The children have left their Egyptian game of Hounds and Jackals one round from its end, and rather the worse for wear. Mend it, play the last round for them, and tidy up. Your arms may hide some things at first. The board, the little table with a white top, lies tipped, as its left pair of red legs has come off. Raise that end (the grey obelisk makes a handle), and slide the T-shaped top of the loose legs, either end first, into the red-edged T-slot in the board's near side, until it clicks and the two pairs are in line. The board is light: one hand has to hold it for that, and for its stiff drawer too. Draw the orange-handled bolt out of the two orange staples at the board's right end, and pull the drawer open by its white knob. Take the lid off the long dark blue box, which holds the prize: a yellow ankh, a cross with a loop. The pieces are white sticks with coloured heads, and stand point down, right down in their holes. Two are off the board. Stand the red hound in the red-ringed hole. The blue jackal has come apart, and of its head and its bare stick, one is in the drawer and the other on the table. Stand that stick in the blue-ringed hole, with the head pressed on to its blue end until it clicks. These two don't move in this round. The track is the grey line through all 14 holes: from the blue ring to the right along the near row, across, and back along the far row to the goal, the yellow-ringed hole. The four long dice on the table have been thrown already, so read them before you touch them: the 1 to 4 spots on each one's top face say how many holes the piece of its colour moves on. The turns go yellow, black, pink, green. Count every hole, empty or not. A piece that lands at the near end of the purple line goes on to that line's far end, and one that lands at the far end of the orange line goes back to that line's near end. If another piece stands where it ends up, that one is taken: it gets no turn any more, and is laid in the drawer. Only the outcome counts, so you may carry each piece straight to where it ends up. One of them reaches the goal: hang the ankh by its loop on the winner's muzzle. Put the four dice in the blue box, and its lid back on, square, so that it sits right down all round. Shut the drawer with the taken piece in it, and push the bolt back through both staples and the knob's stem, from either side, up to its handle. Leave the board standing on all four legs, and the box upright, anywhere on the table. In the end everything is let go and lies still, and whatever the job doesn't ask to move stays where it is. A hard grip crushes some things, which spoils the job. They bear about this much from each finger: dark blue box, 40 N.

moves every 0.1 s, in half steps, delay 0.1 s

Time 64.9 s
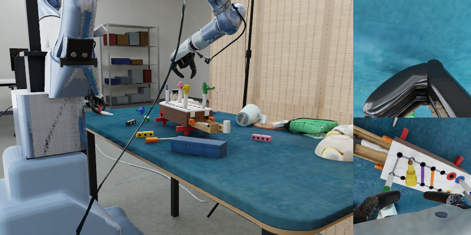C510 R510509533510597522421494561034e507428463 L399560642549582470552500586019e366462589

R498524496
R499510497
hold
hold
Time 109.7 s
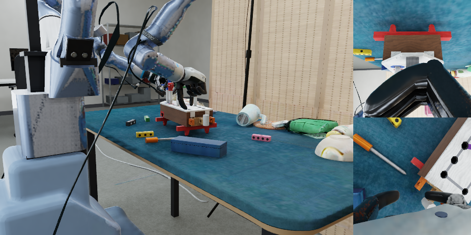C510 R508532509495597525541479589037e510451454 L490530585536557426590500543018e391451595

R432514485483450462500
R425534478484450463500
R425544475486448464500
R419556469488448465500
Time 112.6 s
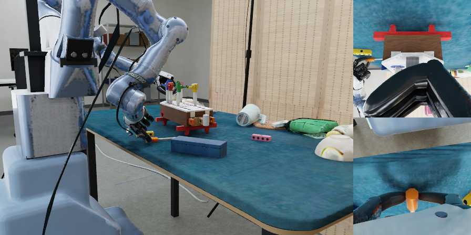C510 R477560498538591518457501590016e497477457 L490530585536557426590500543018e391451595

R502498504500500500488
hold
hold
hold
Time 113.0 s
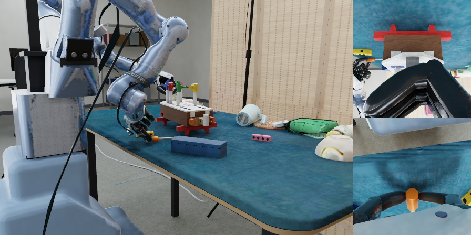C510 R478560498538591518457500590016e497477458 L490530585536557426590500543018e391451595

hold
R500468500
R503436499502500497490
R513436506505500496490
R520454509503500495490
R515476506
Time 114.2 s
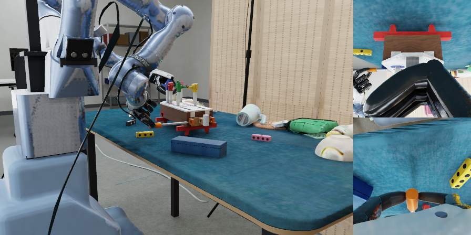C510 R481548499542589520457501590016e501470460 L490530585536557426590500543018e391451595

R510502507
R513500509
R516500508
R514500507
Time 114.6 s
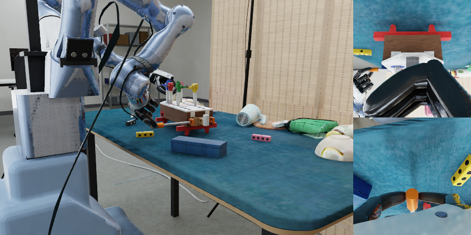C510 R482549500542588520457500590016e501470460 L490530585536557426590500543018e391451595

R514500507
R516500508
R517500507
R511500505
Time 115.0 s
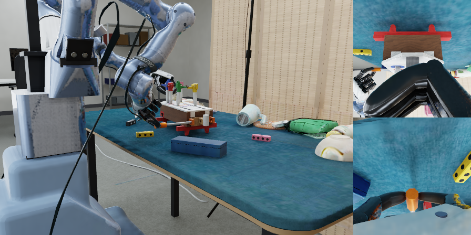C510 R485549501542588520457500590016e502468461 L490530585536557426590500543018e391451595

R505500503
hold
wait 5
R513500506
R528500512499502502490
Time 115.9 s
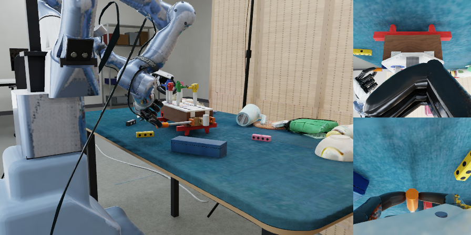C510 R486549502543588520457500590016e502467461 L490530585536557426590500543018e391451595

R541498518
R546498522
R549500521
R547500520
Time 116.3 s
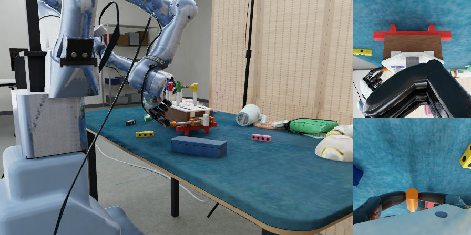C510 R494549506542589519458500591016e503463463 L490530585536557426590500543018e391451595

R543498519
R539498517
R533498515
R528500512
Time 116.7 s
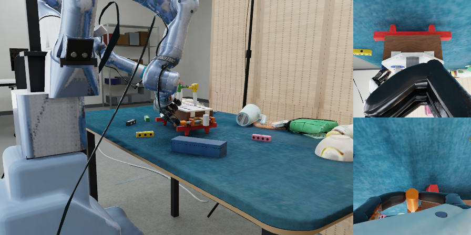C510 R502549509542589519458500591016e504460464 L490530585536557426590500543018e391451595

R524500511
R527500511
R517500507
R506500502
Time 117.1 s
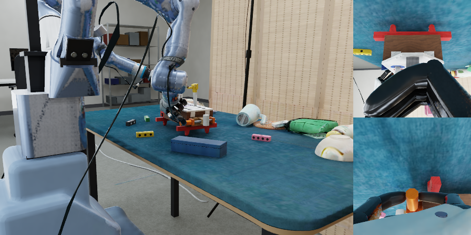C510 R506549512542589519458500591016e504458464 L490530585536557426590500543018e391451595

hold
hold
R503500499500500500523 L500500500500500500525
R503500499500500500523 L500500500500500500525
R503500499501500498517 L500500500500500500517
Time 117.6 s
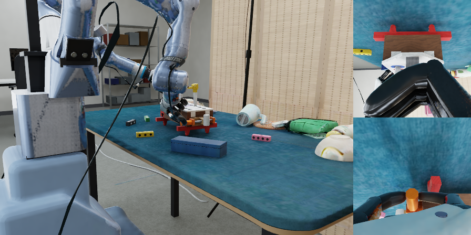C510 R507549512542589519458500591022e504458464 L490530585536557426590500543024e391451595

R498500499500500500505 L500500500500500500505
hold
hold
L499500502
R490468493 L486480527
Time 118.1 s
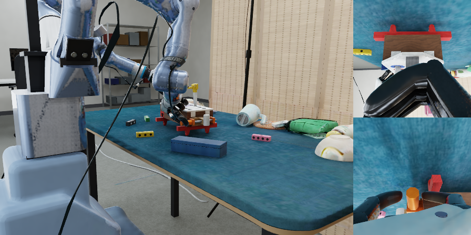C510 R507549512543588519458500591029e505458464 L490530585536557426590500543032e391450595

R480436486501502503500 L471460553
R489442463502520518518 L435462553517502507500
R501464438502536533518 L407474526528504512500
R512482421502546540527 L393478507524500514500
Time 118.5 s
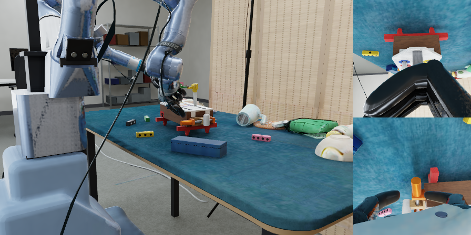C510 R504540507536592517466496594039e507451462 L482523592533563430591499541032e385441596

R516488419501550542521 L388478511524498514500
R522496414500550543521 L395480508523498513500
R530498414500550543514 L408482507521498512500
R544506411498550542508 L438488506514498507500
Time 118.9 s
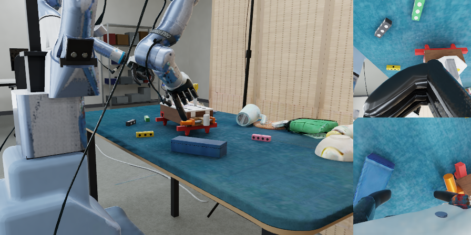C510 R507538491509599510503490599065e510448450 L461519592525578442592500540032e374428594

R549514410498550542500e508468435 L458494505509498504500
R550520416497544537500e503474442 L479498503
R548522426497538532500 L492500502
R528530459499520516500
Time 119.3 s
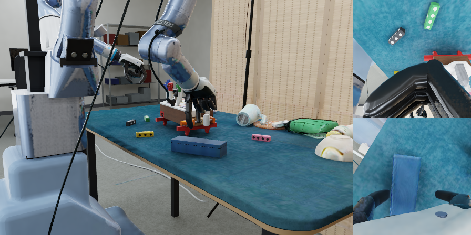C510 R515541474480597511538497592068e512444439 L454518593523582447592500540032e370423592

R510538485497506501500
R494528501
R496510502
hold
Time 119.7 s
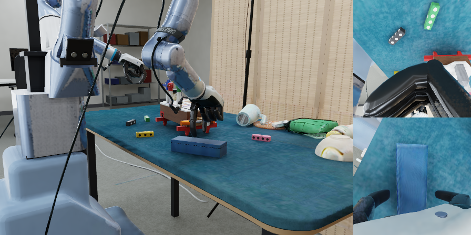C510 R517546471477597511544500590068e512447437 L454518593523582447591500540032e370423592

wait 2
R500512500
R499524502
R499532502
R498532503
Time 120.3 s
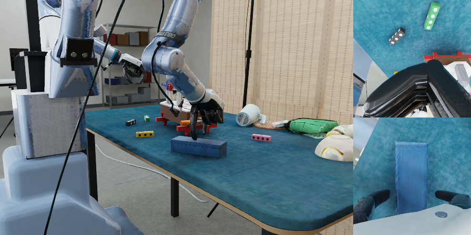C510 R517549471477597511544500590068e511449437 L454518593523582447591500540032e370423592

R497520501
R497508501
R500502500499500502460
R500500500499500502460
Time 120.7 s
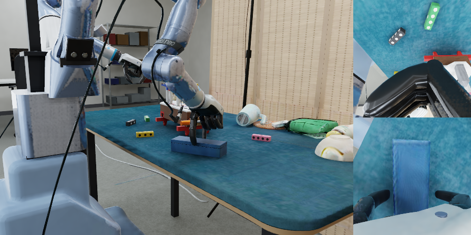C510 R517552471477597511544500590060e511452437 L454518593523582447591500540032e370423592

R500500500500500500460
R500500500500500500460
R500500500500500500460
hold
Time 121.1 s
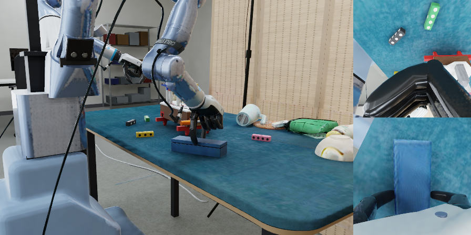C510 R517553471477597511544500590053e511452437 L454518593523582447591500540032e370423592

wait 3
R495500507500498500490
R489500512500496500490
R476500525502492501490
R465500534502488501490
R460500541502486501490
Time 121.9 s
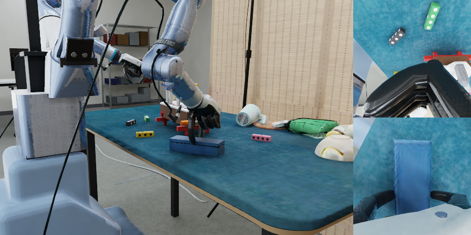C510 R514552474477597510540500592053e511452439 L454518593523582447591500540032e370423592

R459500542501488503490
R458500544501488503490
R457500541500486500490
R457500541500486500490
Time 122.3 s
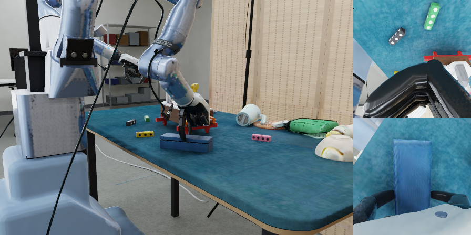C510 R507552482476597508532500595053e511453444 L454518593523582447591500540032e370423592

R457500541501488503490
R459500542501488503490
R460500541501486503490
R457500541502486501490
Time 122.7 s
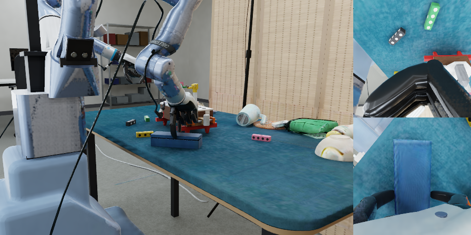C510 R499552490475597506523500597053e510453450 L454518593523582447591500540032e370423592

R459500540500486500490
R466502532499490502490
R476500525499492502490
R485500511e500500500
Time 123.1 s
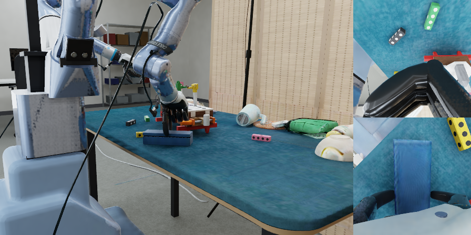C510 R493552497475597504515500599053e509453455 L454518593523582447591500540032e370423592

R492500504e501502491
hold
hold
hold
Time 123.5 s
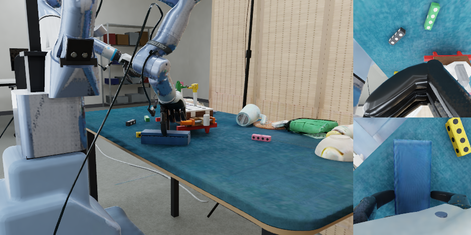C510 R491552498474597503513500599053e509453455 L454518593523582447591500540032e370423592

hold
R500496500
R500490500
R500472500
R499456502
R529460479
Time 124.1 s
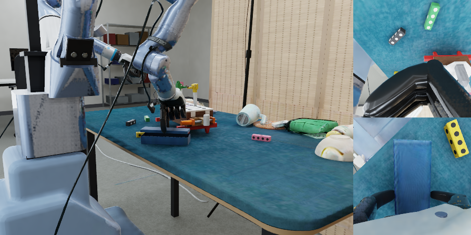C510 R491549498474597503513500599053e509450455 L454518593523582447591500540032e370423592

R558474455502498501490
R584494429
R593504420
R589518413498502496490
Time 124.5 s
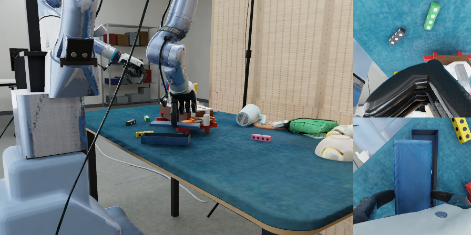C510 R502544489472596504513499599053e511444448 L454518593523582447591500540032e370423592

R582528411499506494490
R575536411498508496490
R571538413498508496490
R545534444e491536453
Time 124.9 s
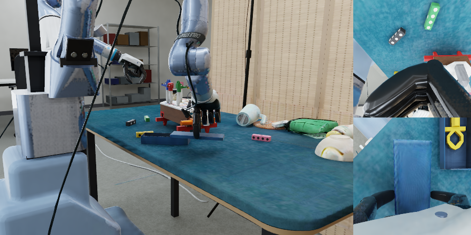C510 R518550472473596505518500598053e511448438 L454518593523582447591500540032e370423592

R519528472e493528471
R502522497
R500522500
R499524502
